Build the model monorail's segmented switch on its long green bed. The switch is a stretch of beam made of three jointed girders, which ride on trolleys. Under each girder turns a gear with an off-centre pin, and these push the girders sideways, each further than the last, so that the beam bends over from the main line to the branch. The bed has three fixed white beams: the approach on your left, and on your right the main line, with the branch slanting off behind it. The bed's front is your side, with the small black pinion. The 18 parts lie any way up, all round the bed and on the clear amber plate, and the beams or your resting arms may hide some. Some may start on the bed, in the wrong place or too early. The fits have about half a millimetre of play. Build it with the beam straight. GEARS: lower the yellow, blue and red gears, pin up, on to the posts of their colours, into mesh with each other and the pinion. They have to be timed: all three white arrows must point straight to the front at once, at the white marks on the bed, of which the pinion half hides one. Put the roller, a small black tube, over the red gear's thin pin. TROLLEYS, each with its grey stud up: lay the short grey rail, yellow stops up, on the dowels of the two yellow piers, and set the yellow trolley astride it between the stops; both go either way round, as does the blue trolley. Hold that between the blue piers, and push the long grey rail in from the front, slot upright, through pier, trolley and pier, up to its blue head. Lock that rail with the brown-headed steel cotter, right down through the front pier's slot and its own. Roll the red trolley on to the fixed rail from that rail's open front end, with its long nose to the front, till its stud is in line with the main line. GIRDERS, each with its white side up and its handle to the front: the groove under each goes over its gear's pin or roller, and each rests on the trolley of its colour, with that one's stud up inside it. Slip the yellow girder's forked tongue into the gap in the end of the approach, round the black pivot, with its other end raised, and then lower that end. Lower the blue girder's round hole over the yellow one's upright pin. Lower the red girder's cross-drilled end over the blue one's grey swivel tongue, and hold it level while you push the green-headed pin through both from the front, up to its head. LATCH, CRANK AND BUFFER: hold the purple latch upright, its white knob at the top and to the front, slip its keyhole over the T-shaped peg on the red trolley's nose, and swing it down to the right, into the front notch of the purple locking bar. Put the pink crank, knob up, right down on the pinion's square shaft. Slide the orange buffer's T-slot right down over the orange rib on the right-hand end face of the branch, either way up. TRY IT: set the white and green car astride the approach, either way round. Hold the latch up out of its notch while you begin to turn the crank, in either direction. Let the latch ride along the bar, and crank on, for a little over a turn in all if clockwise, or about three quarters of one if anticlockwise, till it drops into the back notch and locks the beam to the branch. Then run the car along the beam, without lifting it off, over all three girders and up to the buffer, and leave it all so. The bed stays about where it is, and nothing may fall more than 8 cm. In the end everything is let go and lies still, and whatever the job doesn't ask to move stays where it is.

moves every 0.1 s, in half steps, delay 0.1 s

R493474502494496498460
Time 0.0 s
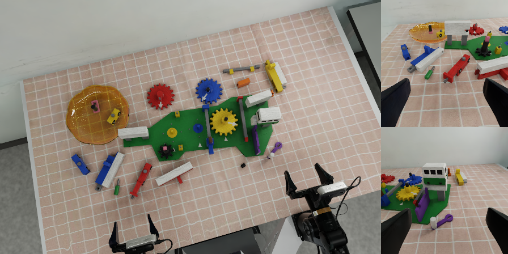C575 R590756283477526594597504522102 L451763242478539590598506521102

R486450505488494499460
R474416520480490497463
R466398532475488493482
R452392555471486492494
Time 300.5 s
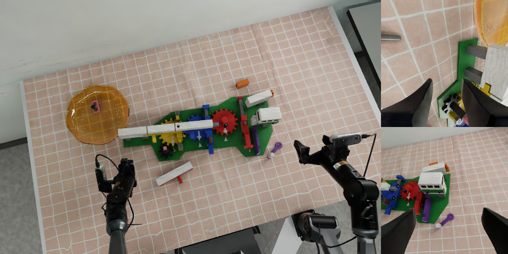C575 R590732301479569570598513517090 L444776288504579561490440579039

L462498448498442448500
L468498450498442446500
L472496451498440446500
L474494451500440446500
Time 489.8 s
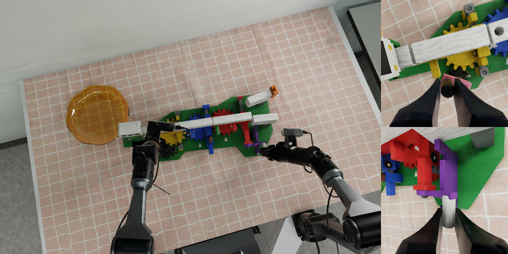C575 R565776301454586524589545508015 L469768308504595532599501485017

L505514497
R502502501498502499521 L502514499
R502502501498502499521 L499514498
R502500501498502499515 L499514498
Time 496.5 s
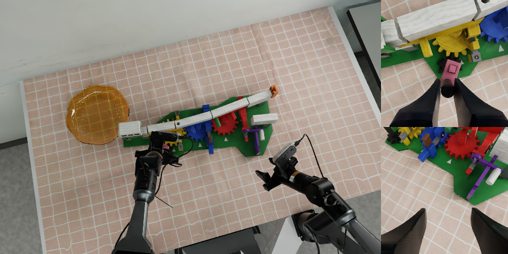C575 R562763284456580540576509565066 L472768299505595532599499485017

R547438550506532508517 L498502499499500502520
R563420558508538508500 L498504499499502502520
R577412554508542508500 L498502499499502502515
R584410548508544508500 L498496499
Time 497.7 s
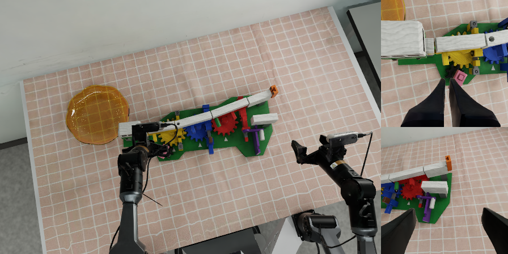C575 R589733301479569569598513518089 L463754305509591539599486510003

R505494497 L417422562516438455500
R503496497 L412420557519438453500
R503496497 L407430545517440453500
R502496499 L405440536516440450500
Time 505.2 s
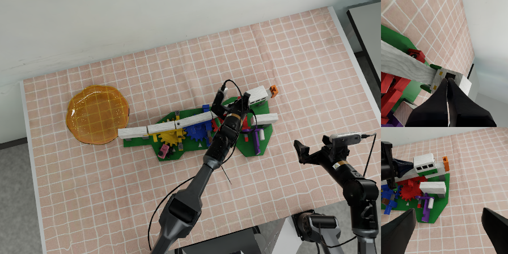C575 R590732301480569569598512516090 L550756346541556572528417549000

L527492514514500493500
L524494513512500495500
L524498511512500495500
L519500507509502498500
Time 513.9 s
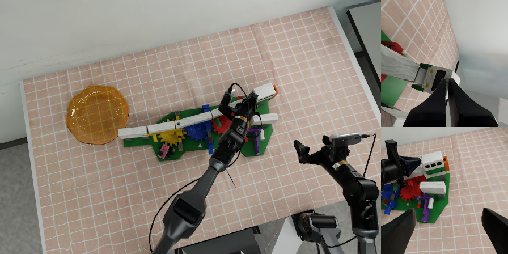C575 R590732301480569569598512516090 L555753347544544578523410537002

L411440478506496510500
L375438489505494518540
L354440498507492527540
L348450496504490530540
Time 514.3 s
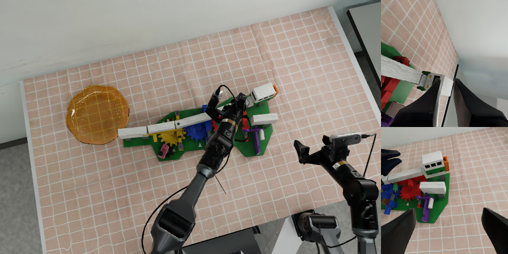C575 R590732301480569569598512516090 L540743343540544580528411535026

L345460489502490532523
L346468481499492535510
L348472473497492534500
L350474464494494536500
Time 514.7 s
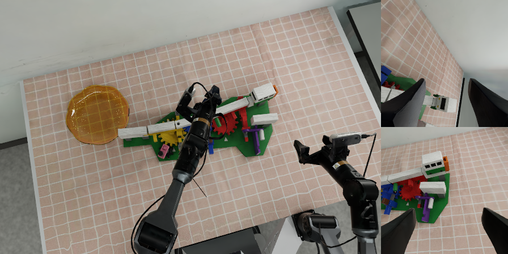C575 R590732301480569569598512516090 L514734342527548584541416535059

L353476454494494536500
L356480442493496535500
L358482435491496535500
L364486422489498534500
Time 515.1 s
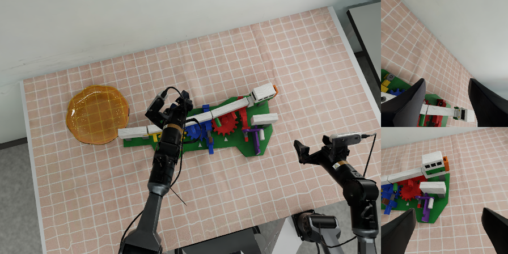C575 R590732301480569569598512516090 L485727333512554584558428538059

L370490413488500536500
L377494403486502536500
L385498396485502533500
L395504384485504533500
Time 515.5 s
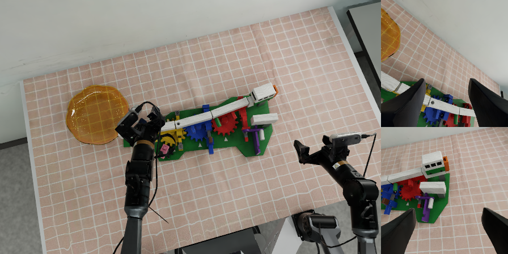C575 R590732301480569569598512516090 L465724319502558581569441541059

L403508376483506533500
L415514369483508533500
L427520364481510532500
L444526363481512532500
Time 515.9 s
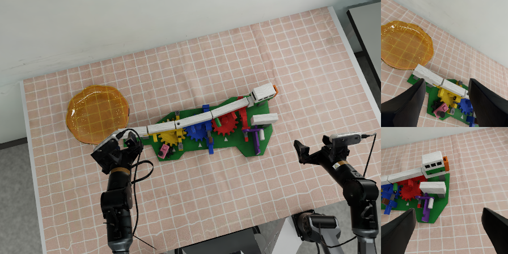C575 R590732301480569569598512516090 L448723298491563577580458543059

L458532364481514530500
L473536377483516526500
L485538388483516524500
L496538408487516519500
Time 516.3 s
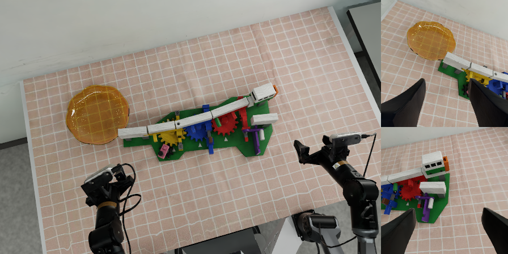C575 R590732301480569569598512516090 L439727275484567572588477541059

L503536420488514515500
L508530440491512512500
L510526455492510508500
L509518475495508503500
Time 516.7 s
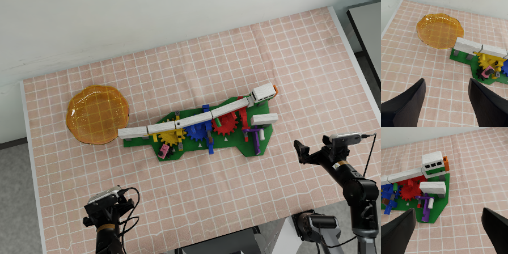C575 R590732301480569569598512516090 L439732261481569569593491535059

L509512490496504499500
L507508498
L506506502
L506506502
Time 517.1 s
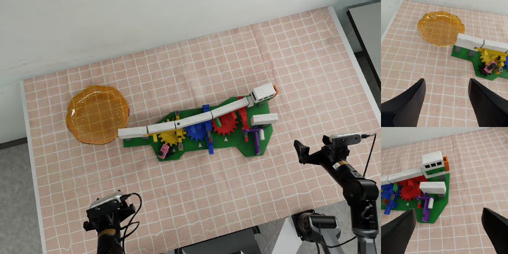C575 R590732301480569569598512516090 L439732259480569569594492534059

L506508502
L506506502
L506506502
L504504501
hold
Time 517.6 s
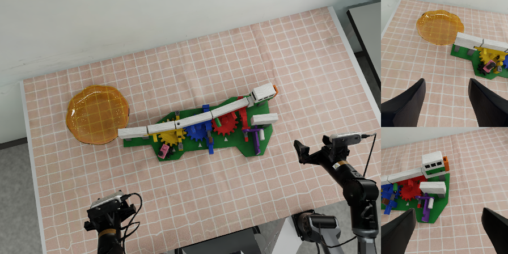C575 R590732301480569569598512516090 L439733259481570569594491534059

hold
hold
R478506519501494504460
R455512537502490509460
R424522560506486516460
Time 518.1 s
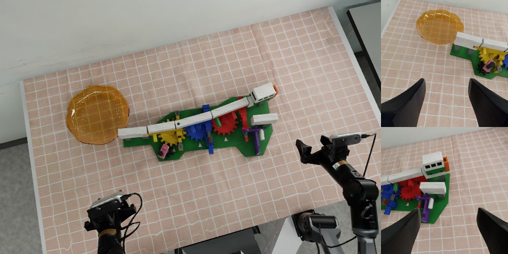C575 R588732303478568570597513519057 L439733259482570569594491534059

R402536577504484522460
R384552583506488522462
R376560584509490521479
R374564582516496517500
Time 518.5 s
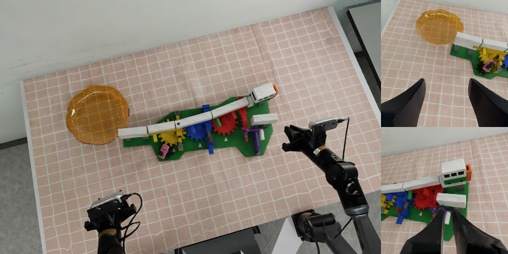C575 R573738314465564568594521528006 L440733259482570569594491534059

R377564581524502513500
R379566563531506506500
R380574544532508503500
R393590512528508495500
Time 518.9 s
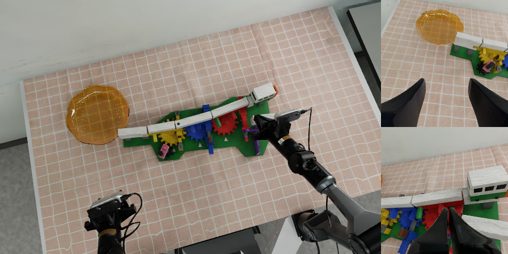C575 R548751327461552576592522532002 L440733259482570569594491534059

R404600488523506490500
R422598468521502485500
R436592460519502482500
R453578460517500482500
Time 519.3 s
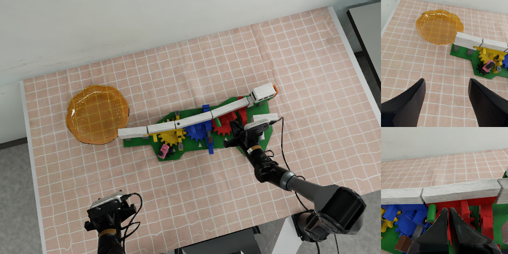C575 R533766324464546581593513534002 L440733259482570569594491534059

R464566463517500484500
R478542490514502487500
R488522515510502492500
R494506521505502497500
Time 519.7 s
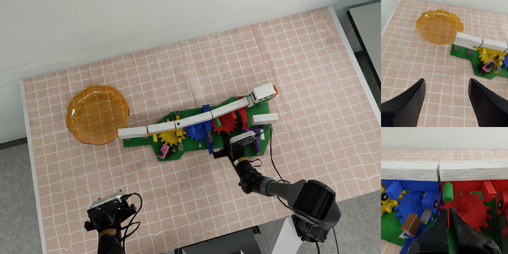C575 R527777320467543584593502536002 L440733259482570569594491534059

R498500514
R500500506
hold
R502504501
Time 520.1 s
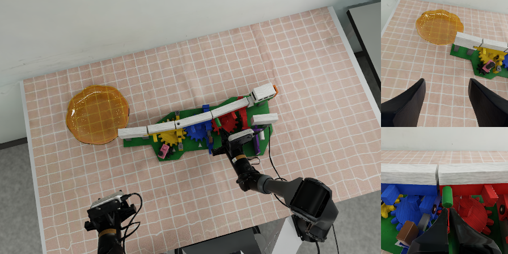C575 R526777321468542585594502535002 L440733259482570569594491534059

R500504500
hold
hold
hold
hold
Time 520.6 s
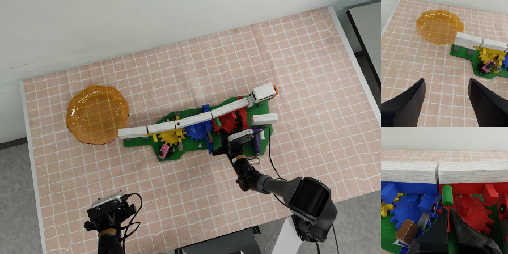C575 R526777321468542585594501535002 L440733259482570569594491534059

hold
hold
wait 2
R497500503500500500496
R495502505
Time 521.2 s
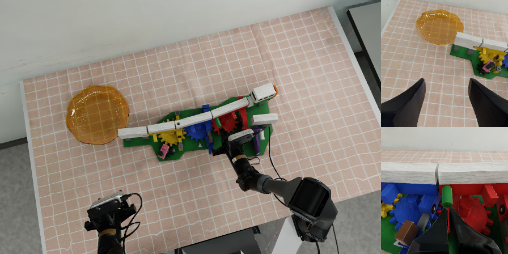C575 R526777322468541585594501535001 L440733259482570569594491534059

R495500509
R497500510
R497500510
R498500508
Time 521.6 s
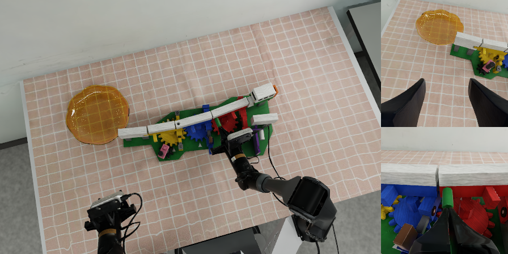C575 R526777323468541585594501535000 L440733259482570569594491534059

R496502507
R496502507
R495500509
R500500500500500500500
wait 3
R499500502500500500514
R500500500500500500506
hold
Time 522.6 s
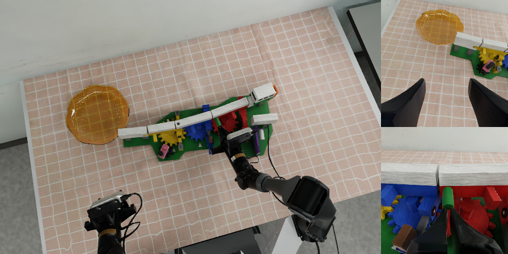C575 R526778323468541585594500535008 L440733259482570569594491534059

hold
hold
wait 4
R507492481
R515484461498500501500
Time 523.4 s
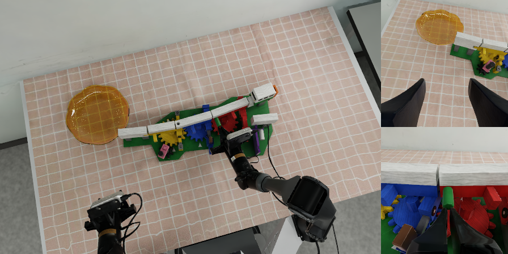C575 R526778323468541585594500535003 L440733259482570569594491534059

R538454483491502510500
R552428514487504517500
R571408538482504520540
R582404541480502520540
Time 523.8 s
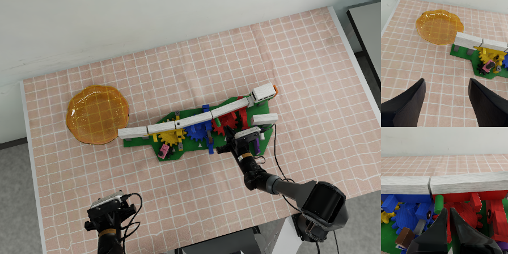C575 R533766325467542585594509532017 L440733259482570569594491534059

R593408523477496515540
R598412506474494512540
R597424477469492506540
R597438454466490503524
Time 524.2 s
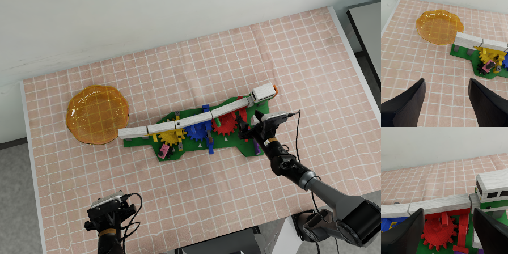C575 R549752329465548580594520529073 L440733259482570569594491534059

R597448431468490497508
R601452418471494494500
R602454416478500490500
R599458417483504487500
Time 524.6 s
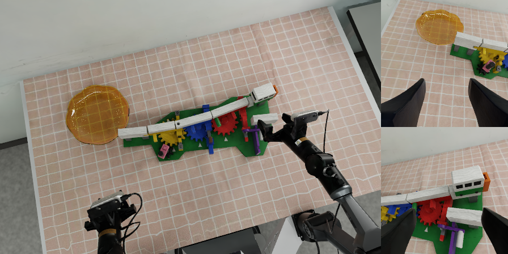C575 R567741320463560571593524528089 L440733259482570569594491534059

R589464425487506486500
R579470430491508487500
R563476436493508488500
R553482442493508488500
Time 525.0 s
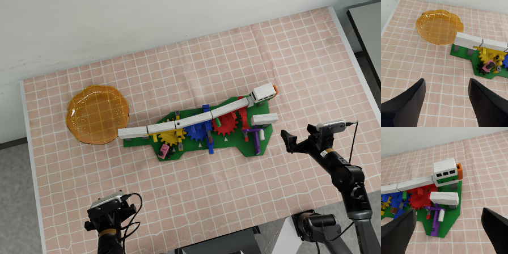C575 R582735309472566570596519521089 L440733259482570569594491534059

R540486451495506488500
R530490458496506493500
R516494473497504497500
R505498483
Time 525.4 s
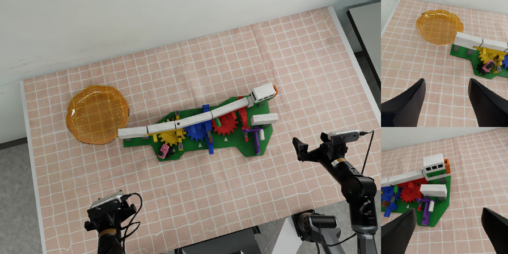C575 R590732303479568570598513517089 L440733259482570569594491534059

R499498489
R498498491
R496498491
R496498491
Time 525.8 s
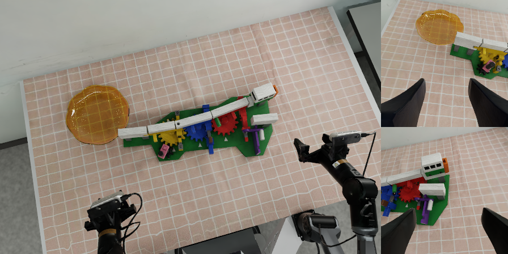C575 R590732302480568570598512516089 L440733259482570569594491534059

R496498493
R497500495
hold
hold
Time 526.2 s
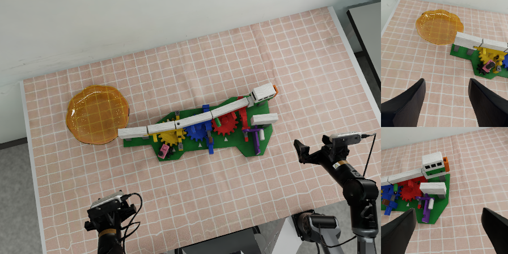C575 R590732301479569570598513516089 L440733259482570569594491534059

hold
hold
hold
hold
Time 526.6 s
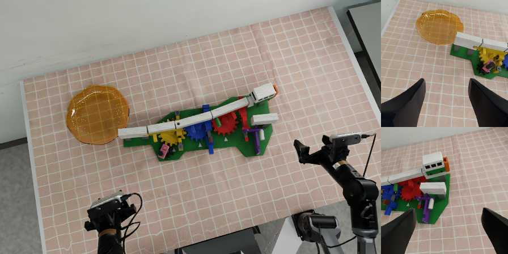C575 R590732301479569570598513516089 L440733259482570569594491534059

hold
hold
hold
hold
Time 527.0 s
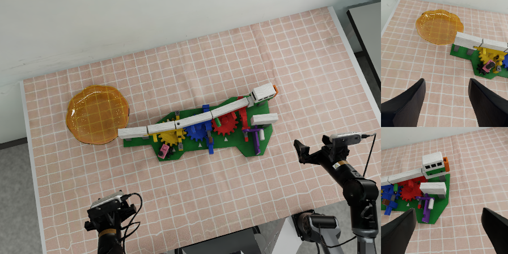C575 R590732301479569570598513516089 L440733259482570569594491534059

hold
hold
hold
hold
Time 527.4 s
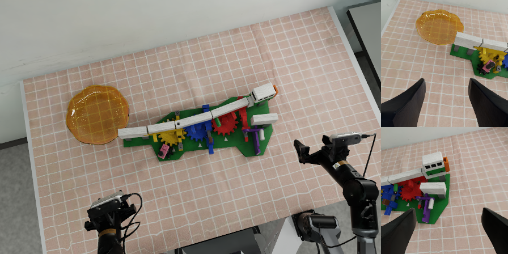C575 R590732301479569570598513516089 L440733259482570569594491534059

done
